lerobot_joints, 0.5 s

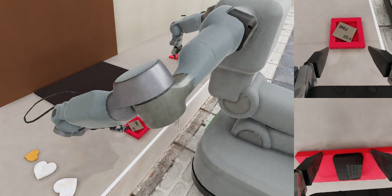R joints 7 47 -64 32 -16 3 -64, 558 -619 18, 0 -35 -94, 100 2 -1, 85. L joints 48 -9 14 -80 -39 -25 70, 328 353 98, 1 -75 -66, -100 -1 0, 71. Camera -149 814 686, 49 -67 -56, -81 -59 0
{"right_j1.pos": 6.7, "right_j2.pos": 47.0, "right_j3.pos": -64.0, "right_j4.pos": 32.1, "right_j5.pos": -16.3, "right_j6.pos": 3.2, "right_j7.pos": -64.1, "right_grip.pos": 84, "left_j1.pos": 48.0, "left_j2.pos": -9.1, "left_j3.pos": 14.2, "left_j4.pos": -79.9, "left_j5.pos": -38.6, "left_j6.pos": -25.1, "left_j7.pos": 70.4, "left_grip.pos": 70}

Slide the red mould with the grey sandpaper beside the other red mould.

{"right_j1.pos": 12.8, "right_j2.pos": 40.9, "right_j3.pos": -63.9, "right_j4.pos": 45.4, "right_j5.pos": -17.1, "right_j6.pos": -1.3, "right_j7.pos": -71.1, "right_grip.pos": 84, "left_j1.pos": 48.0, "left_j2.pos": -9.1, "left_j3.pos": 14.2, "left_j4.pos": -79.9, "left_j5.pos": -38.6, "left_j6.pos": -25.1, "left_j7.pos": 70.4, "left_grip.pos": 71}
